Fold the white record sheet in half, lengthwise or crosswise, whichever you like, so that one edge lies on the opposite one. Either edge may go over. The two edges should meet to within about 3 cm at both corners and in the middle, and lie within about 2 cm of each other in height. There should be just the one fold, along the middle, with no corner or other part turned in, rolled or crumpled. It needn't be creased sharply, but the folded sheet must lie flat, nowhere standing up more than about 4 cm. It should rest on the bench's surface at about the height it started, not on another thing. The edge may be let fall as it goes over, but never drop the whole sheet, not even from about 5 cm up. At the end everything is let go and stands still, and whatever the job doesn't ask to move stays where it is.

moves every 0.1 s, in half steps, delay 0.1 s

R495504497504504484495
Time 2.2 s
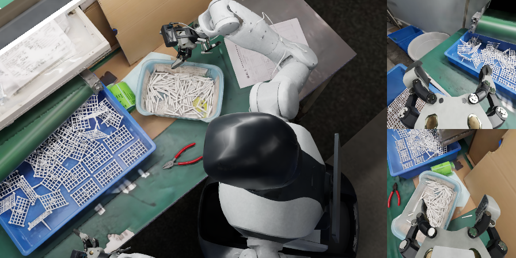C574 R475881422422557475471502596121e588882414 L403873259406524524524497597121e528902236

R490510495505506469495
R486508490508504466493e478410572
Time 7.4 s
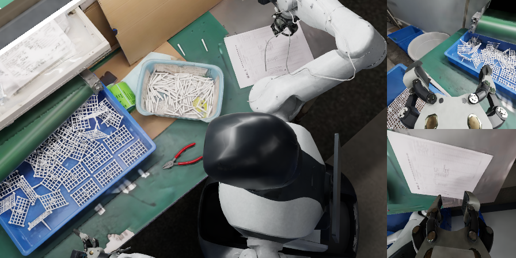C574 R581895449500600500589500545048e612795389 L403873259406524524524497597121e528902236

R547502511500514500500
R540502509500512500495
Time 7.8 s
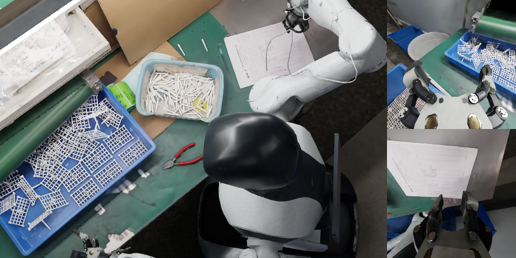C574 R591896452500600500593500536042e614796387 L403873259406524524524497597121e528902236

R529502506500508500500
R525502507500508500500
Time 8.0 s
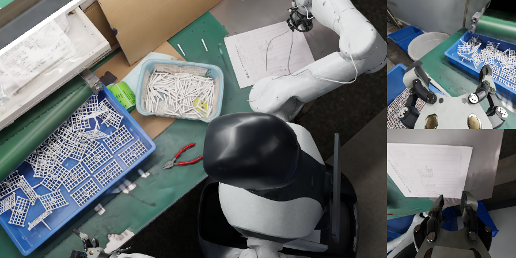C574 R594896453500600500594500534041e614796387 L403873259406524524524497597121e528902236

R518500505500506500500
R514500504
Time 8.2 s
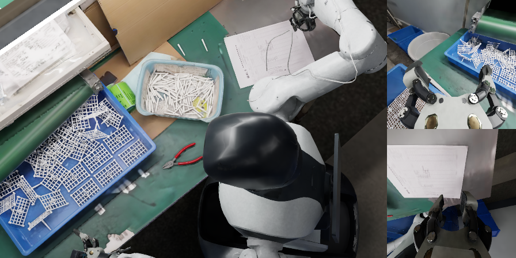C574 R596896454500600500595500531041e614796387 L403873259406524524524497597121e528902236

R511502503500504500500
R511502503
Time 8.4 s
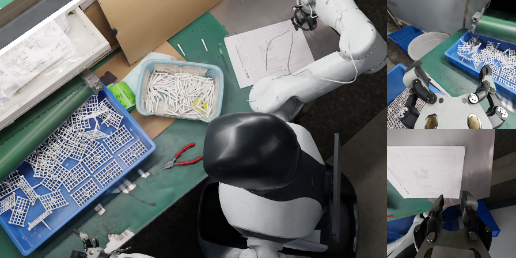C574 R598896454500600501595500530041e614796387 L403873259406524524524497597121e528902236

R511502501498504501500
R511502501
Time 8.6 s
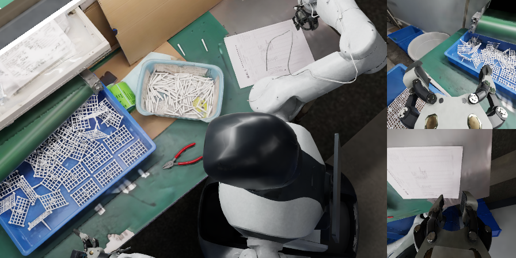C574 R599896454501600501596499529041e614796387 L403873259406524524524497597121e528902236

R508502500500502500500
hold
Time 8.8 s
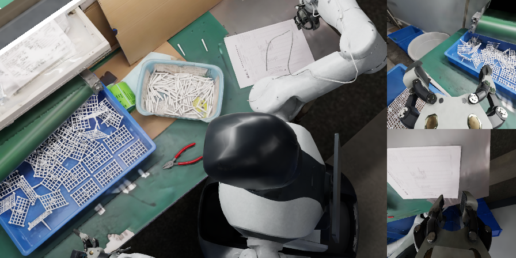C574 R600896455500600500596500528041e614796387 L403873259406524524524497597121e528902236

hold
hold
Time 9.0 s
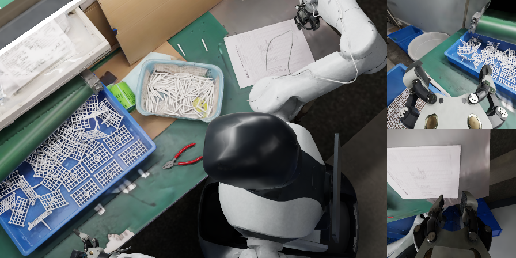C574 R600896454500600500596500528041e614796387 L403873259406524524524497597121e528902236

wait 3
R508530500
R516558497
R518572490
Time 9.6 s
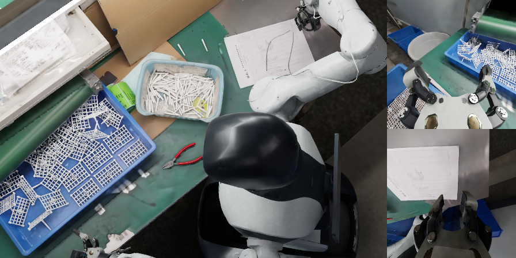C574 R601900455501600501596499528041e615798388 L403873259406524524524497597121e528902236

R511546495
R509540495
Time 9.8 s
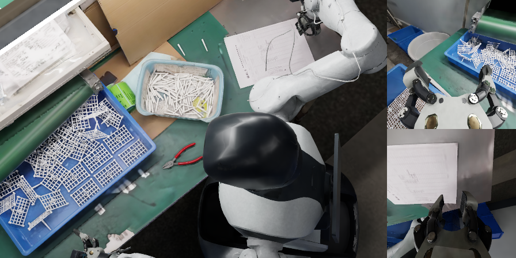C574 R603906454501600501596499528041e616800389 L403873259406524524524497597121e528902236

R512544498501498502500
R511544495
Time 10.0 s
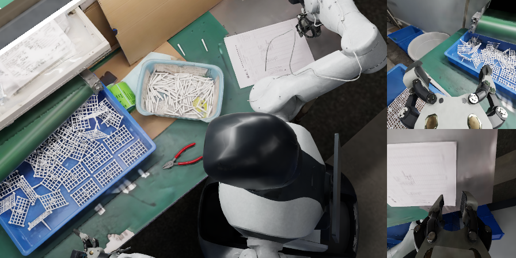C574 R604910454500600501596499528041e617802390 L403873259406524524524497597121e528902236

R510536497
R506528498
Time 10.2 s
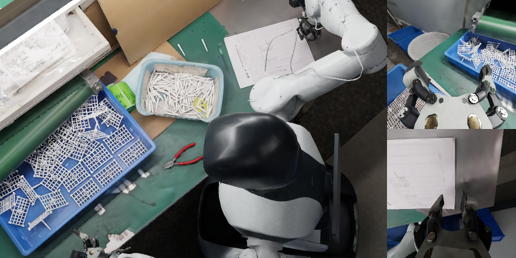C574 R606914453500600501596500528041e618804391 L403873259406524524524497597121e528902236

R504522499
R504518499
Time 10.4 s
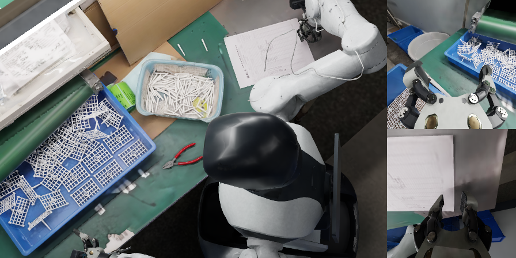C574 R606917453500600501596500528041e618806392 L403873259406524524524497597121e528902236

R502512499
R500510500
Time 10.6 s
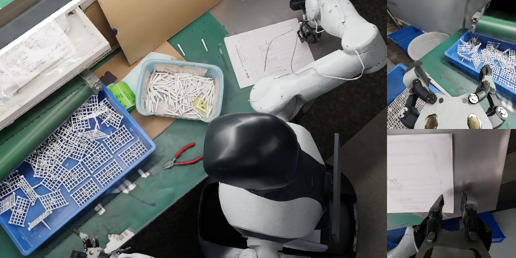C574 R607919453500600501596500528041e618806392 L403873259406524524524497597121e528902236

R498510501
R498512501
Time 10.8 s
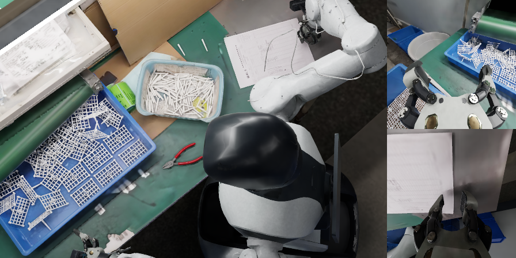C574 R607919453500600501596500528041e619807392 L403873259406524524524497597121e528902236

R501512502
R501512502
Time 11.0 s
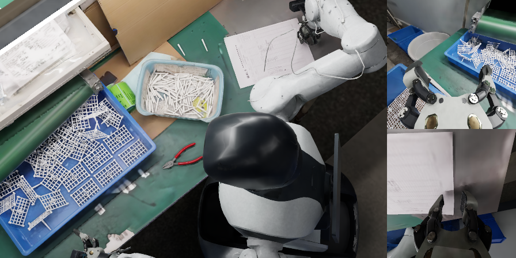C574 R607921453500600501596500528041e619807393 L403873259406524524524497597121e528902236

R498508501
R498504501498498501460
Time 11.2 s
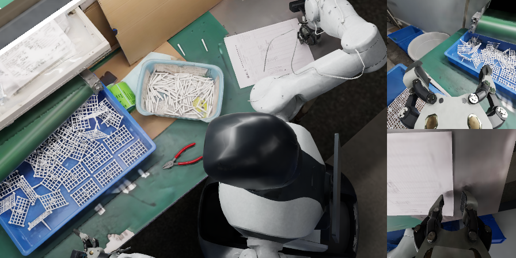C574 R607922453500600501596500528041e619808393 L403873259406524524524497597121e528902236

R498502501498498501460
R500502500499500498474
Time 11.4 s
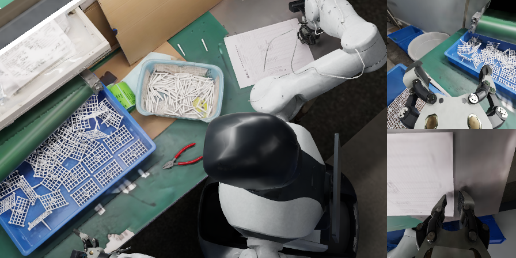C574 R607922453499600500596501529017e619808394 L403873259406524524524497597121e528902236

R500500500499500498494
R498500499500498500494
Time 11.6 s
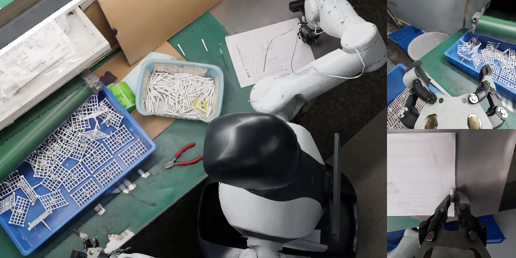C574 R607922453500600500596500529008e619808394 L403873259406524524524497597121e528902236

R500500500500498500493
hold
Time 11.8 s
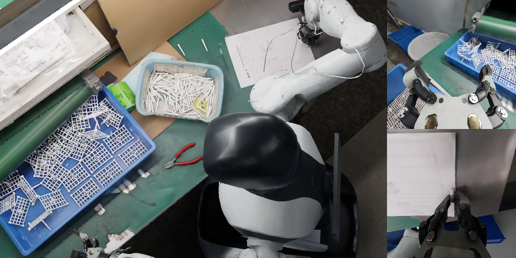C574 R607922453500600500596500529008e619808394 L403873259406524524524497597121e528902236

hold
hold
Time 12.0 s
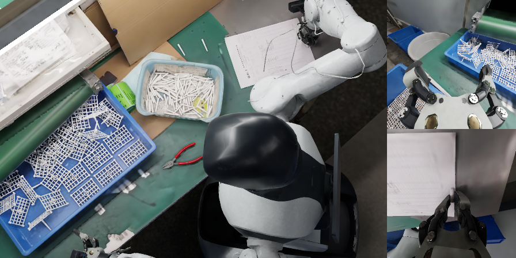C574 R607922453500600500596500529008e619808394 L403873259406524524524497597121e528902236

hold
R500486500504500484493
R498474499510500470493
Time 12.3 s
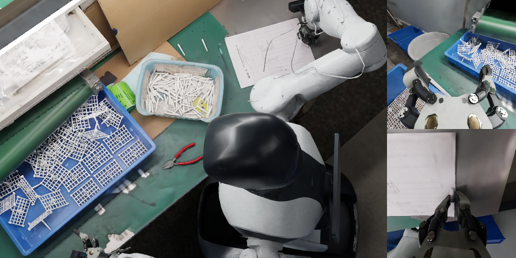C574 R607922453502600501596497529008e618807394 L403873259406524524524497597121e528902236

R487462498510498465493
R486456494510498464493
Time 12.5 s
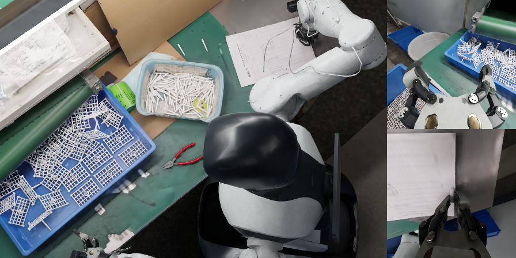C574 R607918453515599505595485527008e616804394 L403873259406524524524497597121e528902236

R479450494509496462493
R472450492510496464493
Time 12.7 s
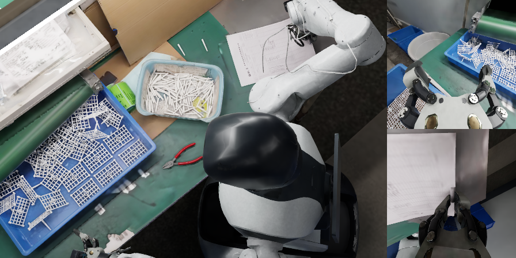C574 R607913453528595509592470526008e612799396 L403873259406524524524497597121e528902236

R468452491510496464493
R465454490509496462493
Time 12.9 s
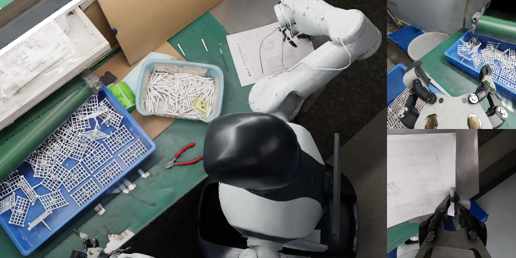C574 R604908452541590513587457524008e607795398 L403873259406524524524497597121e528902236

R459456488507496462493
R454458485508496464493
